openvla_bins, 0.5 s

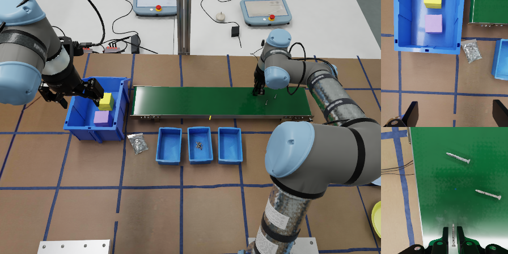R 293 -156 1103, -2 46 89, -7 89 -46, 13. L -312 -63 710, -1 45 90, 100 -6 4, 88. Camera 915, 2 -46 -89

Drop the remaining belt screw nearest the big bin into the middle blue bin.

128 127 127 127 127 126 0 128 128 128 128 128 128 255
